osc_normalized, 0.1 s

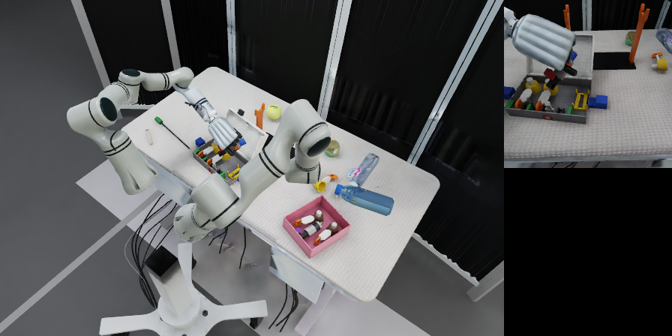R 431 -130 257, -12 59 -80, 86 46 21, 49, tips -19 91 118, -33 132 136, -29 87 77, -41 86 60, -60 81 54. L 384 87 100, 20 -4 -98, -49 -87 -6, 29, tips 17 94 112, 42 118 138, 36 84 80, 49 85 63, 64 81 53. Camera -328 -574 1150, 50 40 -77, 63 -78 0

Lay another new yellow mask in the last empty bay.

[0.025, -0.042, -0.045, -0.030, 0.018, -0.112, -0.08, 0.000, 0.000, 0.000, 0.000, 0.000, 0.000, 0.000, 0.000, 0.000, 0.000, 0.000, 0.000, 0.000, 0.000, 0.000, -0.026, 0.004, -0.015, 0.028, 0.046, 0.046, 1.00, 0.000, 0.000, 0.000, 0.000, 0.000, 0.000, 0.000, 0.000, 0.000, 0.000, 0.000, 0.000, 0.000, 0.000, 0.000]
